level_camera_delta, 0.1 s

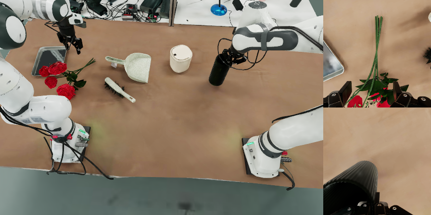R 397 806 678, 5 100 -2, 86 -5 -50, 7. L -513 829 789, -9 97 -21, 92 0 -38, 70. Camera 1030, 1 89 45, 100 -1 0

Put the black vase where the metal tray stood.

R540488483502505505493 L501502502500500500499
